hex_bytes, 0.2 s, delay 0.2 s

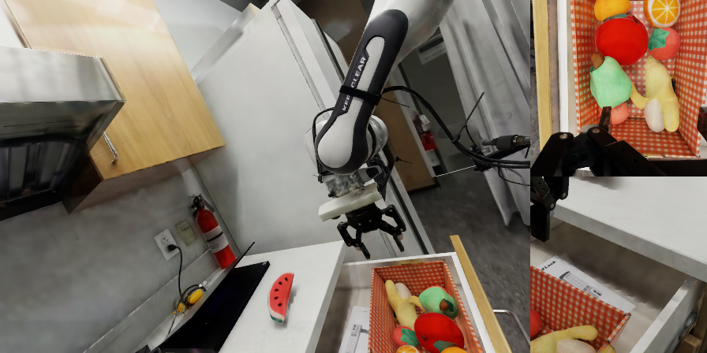R 160 327 504, 5 99 -13, -86 11 50, 72. Camera 565, -3 7 100, 90 44 0

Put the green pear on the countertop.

7E37B981180981080A23A
